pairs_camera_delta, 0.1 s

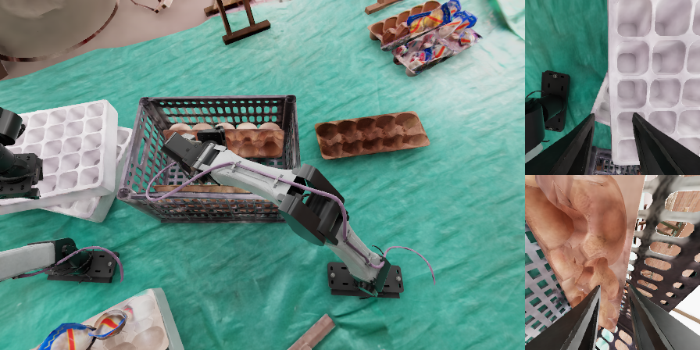R -123 -120 747, 13 -59 79, -8 -81 -59, 35. L -589 32 657, -24 42 88, -19 -90 38, 47. Camera 788, -2 -38 -92

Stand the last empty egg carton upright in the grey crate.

R: position x=+2 y=-3 z=-59 rotation rx=-4.1 ry=-4.7 rz=-8.3 grip=+1 | L: grip=-1
